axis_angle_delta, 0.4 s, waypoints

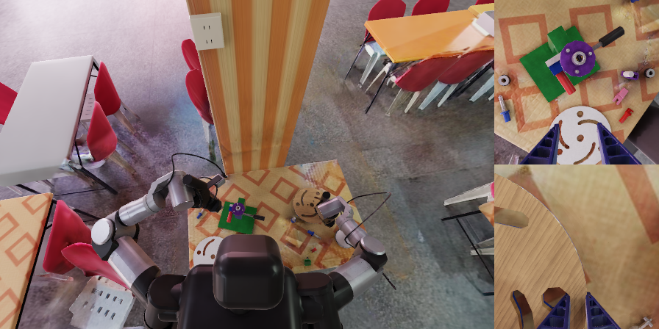R 366 -434 53, 10 -19 -98, -89 -45 0, 15. L 348 106 388, 16 -36 -92, -69 -71 16, 35. Camera 37 -32 1314, 48 2 -88, 0 -100 -2

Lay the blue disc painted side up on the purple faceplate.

right position: -0.2 0.7 0.4; rotation: 0.95 0.27 -0.19 1.8; gripper: 0.0
left position: 0.1 -0.2 0.1; rotation: -0.41 0.52 0.75 0.7; gripper: 2.8
